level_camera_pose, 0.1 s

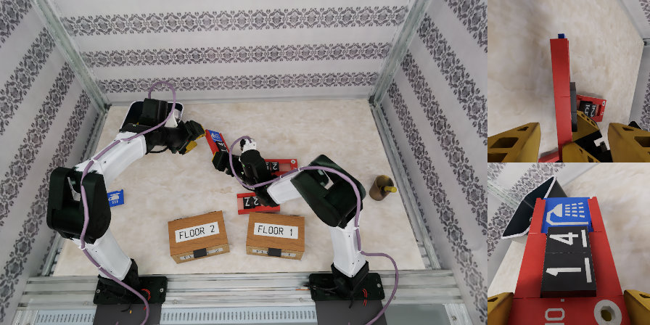R -84 801 561, -61 31 73, 68 67 29, 70. L -168 734 589, 60 66 45, 65 -73 22, 44. Camera 893, -2 83 56, 100 3 0
R479700390439531573568567529070 L458684397560566545565427522044

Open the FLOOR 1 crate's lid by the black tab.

R479697391438526574566568532059
